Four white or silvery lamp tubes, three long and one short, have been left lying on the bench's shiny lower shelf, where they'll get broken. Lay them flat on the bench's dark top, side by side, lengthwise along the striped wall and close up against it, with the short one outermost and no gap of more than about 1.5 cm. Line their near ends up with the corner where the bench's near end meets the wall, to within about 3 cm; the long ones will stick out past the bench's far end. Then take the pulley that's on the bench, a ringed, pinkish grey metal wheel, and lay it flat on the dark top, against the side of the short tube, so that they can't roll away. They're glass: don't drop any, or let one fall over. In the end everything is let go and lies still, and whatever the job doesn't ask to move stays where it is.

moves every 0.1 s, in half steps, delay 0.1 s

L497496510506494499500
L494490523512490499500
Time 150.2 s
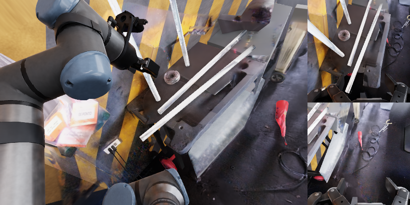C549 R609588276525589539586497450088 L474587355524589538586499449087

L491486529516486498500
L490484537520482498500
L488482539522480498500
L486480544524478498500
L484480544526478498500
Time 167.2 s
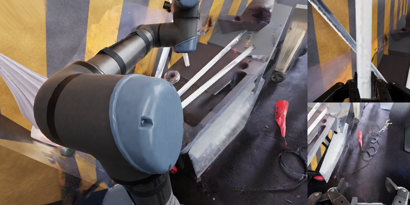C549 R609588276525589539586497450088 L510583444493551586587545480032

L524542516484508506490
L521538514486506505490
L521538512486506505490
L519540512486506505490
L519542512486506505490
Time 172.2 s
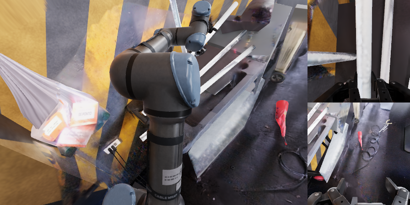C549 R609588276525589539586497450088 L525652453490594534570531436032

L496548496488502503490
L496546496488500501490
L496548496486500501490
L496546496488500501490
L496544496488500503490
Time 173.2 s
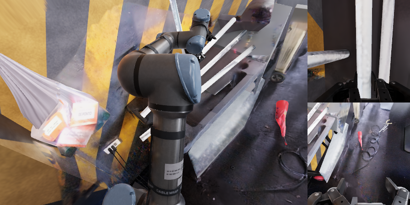C549 R609588276525589539586497450088 L524664452487597523569525432032

L496522498
L496520498
L496518498496500500490
L496518498
L496516498496500500490
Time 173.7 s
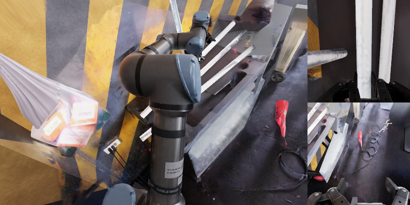C549 R609588276525589539586497450088 L523668451487597520568524431032

L498516498
L498514498496500500490
L498514498
L498512498
L498512498496500500490
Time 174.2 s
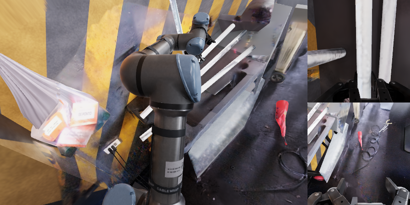C549 R609588276525589539586497450088 L523670451486597518568523430032

L498512498
L498510498
L498510498
L498510498496500500490
L498510498
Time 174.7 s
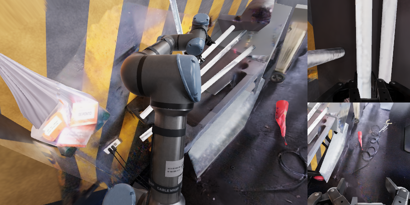C549 R609588276525589539586497450088 L523671451486598517568522430032

L498510498
L498510500
L498510500
L498510500498500500490
L498508500
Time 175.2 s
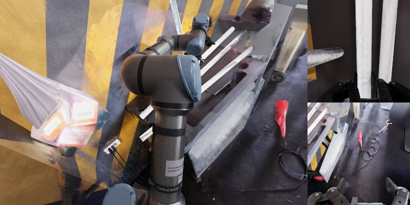C549 R609588276525589539586497450088 L523672451486598516568521430032

L498506500
L498504500
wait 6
L498510504
L499522508498500502490
L499524508
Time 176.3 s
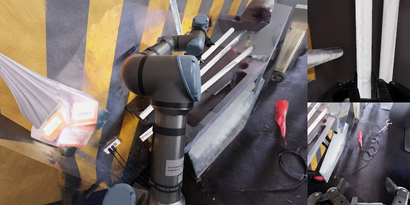C549 R609588276525589539586497450088 L522674451486598515568521429032

L497530512
L495534515
L495530513
L497526510
L499520508
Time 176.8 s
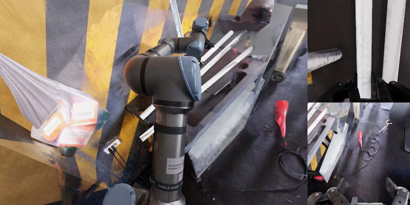C549 R609588276525589539586497450088 L522678452485598514568520429032

L498516504
L500512504
L500508502500500500514
L500506502500500500509
L500504500500500500509
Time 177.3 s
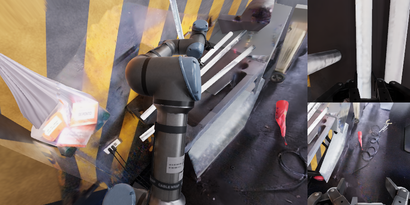C549 R609588276525589539586497450088 L522681453485598514568520429032

L500500502500500500509
L500500500500500500509
hold
hold
hold
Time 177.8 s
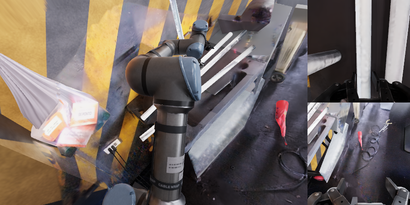C549 R609588276525589539586497450088 L522681453485598514568520429040

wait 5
L504474496
L507450493
L513426487500500500517
L521404484502500500517
L517420486502500500517
L513442491502500500517
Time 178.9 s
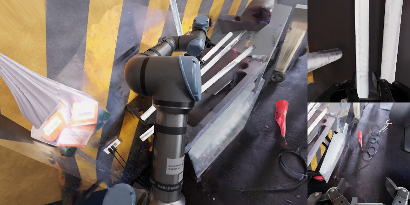C549 R609588276525589539586497450088 L523675451485598513568520429046

L508462495502500500506
L504478500
L502486500
L502494502
hold
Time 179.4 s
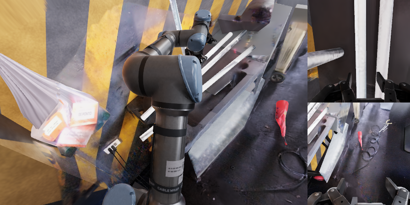C549 R609588276525589539586497450088 L524668450485598514568521429058

L500504502
L498506502
L498506500
L498506500
L498506500
L498506500
L498506498
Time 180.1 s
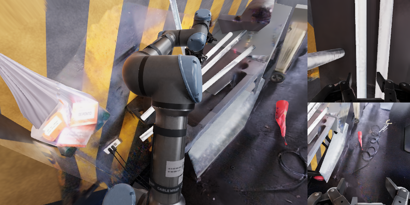C549 R609588276525589539586497450088 L525668451485598515568521429058

L500506498
hold
hold
hold
hold
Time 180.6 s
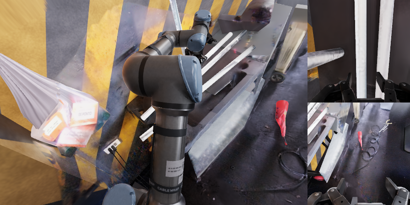C549 R609588276525589539586497450088 L524669451485598514568521429058

hold
L513500505498500498500
L538504514493500493500
L575510527487502487500
L608516532482502480500
L628522532478504476500
L629522524478504476500
L608518516480504480500
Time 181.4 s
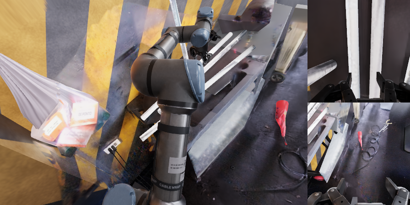C549 R609588276525589539586497450088 L536671454492599507568511427058

L575512507487502485500
L545506504491500491500
L524504500495500494500
L512502501
L506500499
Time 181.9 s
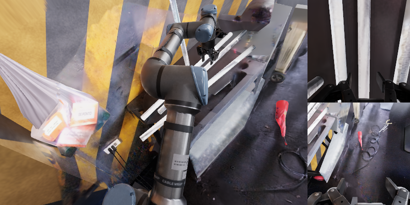C549 R609588276525589539586497450088 L547673456500600500568501426058

hold
hold
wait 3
L498512500500500500508
L498524500500500500508
L498532500500500500508
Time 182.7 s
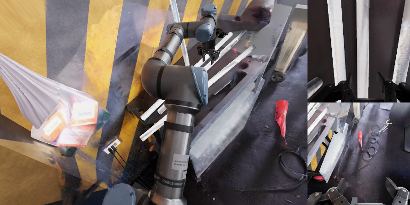C549 R609588276525589539586497450088 L547673456500600500568500426058

L498540500500500500508
L500544500
L500544500
L500536500
L500528500
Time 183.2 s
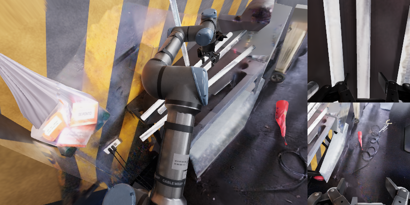C549 R609588276525589539586497450088 L547678456500600500568500426066

L500522500
L500516500500500500460
L500510500500500500460
L500504500500500500460
hold
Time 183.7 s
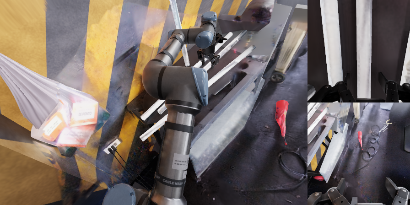C549 R609588276525589539586497450088 L547681456500600500568500426060

L500500500500500500460
L500498500500500500460
L498496500500500500469
L498494500500500500469
L498480500505500506469
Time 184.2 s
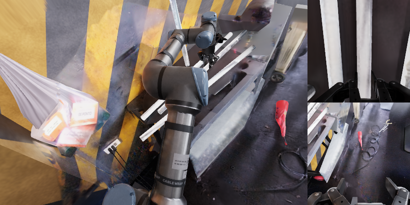C549 R609588276525589539586497450088 L547681456500600500568500426031

L498466500509500509490
L498458502518500518490
L498452502526500524490
L496456504533500529490
L496458504537500533490
L496462504537500531490
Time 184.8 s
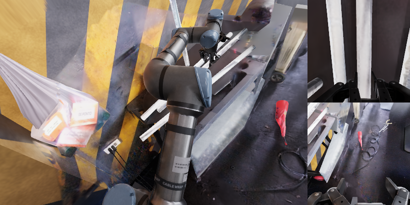C549 R609588276525589539586497450088 L547677456491599509567513427031

L496466502533500529490
L498474502524500522490
L498480502515500515490
L498486502509500507490
L498488502506500503490
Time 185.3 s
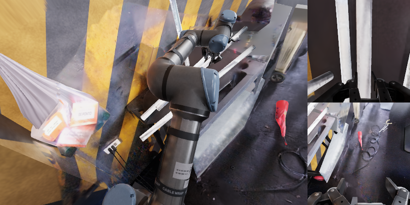C549 R609588276525589539586497450088 L547673456478595523564532430031

L498490502
L500492502
L500492500
L500494500
hold
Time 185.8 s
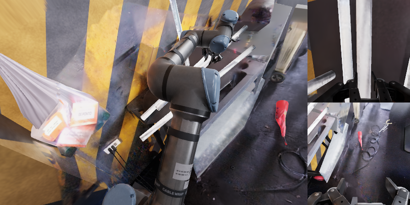C549 R609588276525589539586497450088 L547672456477594525563534431031

hold
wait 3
L493504495
L472506483
L446508463498498500490
L420510441500496500490
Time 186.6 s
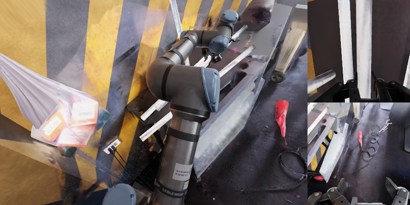C549 R609588276525589539586497450088 L546672455477594525564534431031

L402514421
L397514411
L412514420500496500490
L438510442
L462506463
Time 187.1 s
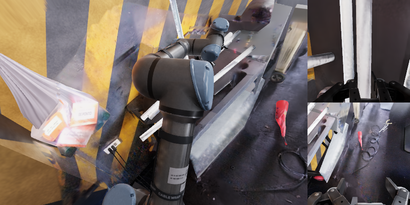C549 R609588276525589539586497450088 L533674445476594525565534432031

L480504482
L489502491
L494500497
hold
hold
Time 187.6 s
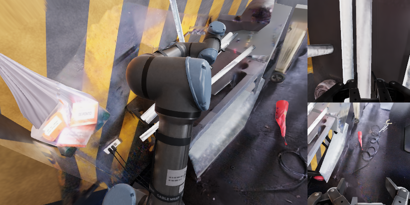C549 R609588276525589539586497450088 L529674441476594524565534433031

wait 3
L500512504
L497522508
L493534511
L491538509
L493536507
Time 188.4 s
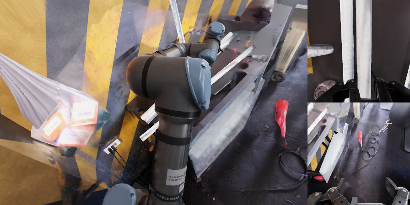C549 R609588276525589539586497450088 L528675442476594525565534433031

L494532503
L496528500
L498522498
L498518498498500500514
L500514498498500500510
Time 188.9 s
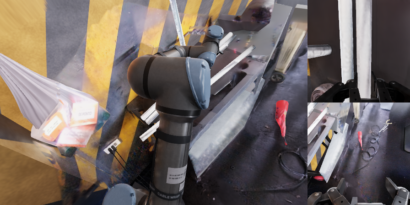C549 R609588276525589539586497450088 L528679443476594525565534433031

L500510498498500500510
L500508498500500500510
L500508498500500500509
L500506498
L500506498
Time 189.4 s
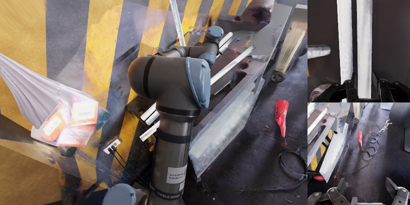C549 R609588276525589539586497450088 L528680443476594525565534433041

L500504498
hold
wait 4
L506474495
L513450489
L518426482500500500525
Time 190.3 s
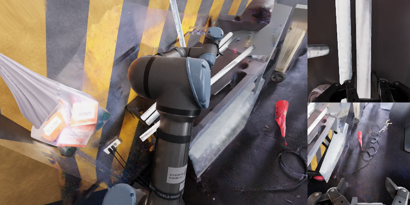C549 R609588276525589539586497450088 L528680442476594524565534432041

L524406480500500500525
L518422482500500500525
L513442487500500500525
L507464493500500500514
L504478498
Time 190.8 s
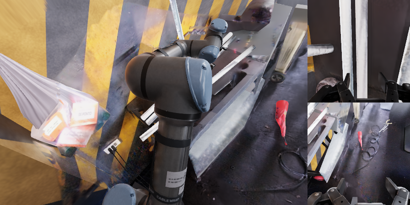C549 R609588276525589539586497450088 L530671440476594524565534432066

L502486500
L500490502
L500494502
hold
hold
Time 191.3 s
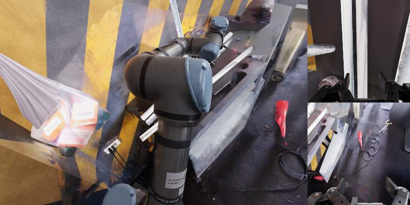C549 R609588276525589539586497450088 L531668439476594524565534432066

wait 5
L500504500
L498504498
L498504498
L498504498
hold
hold
hold
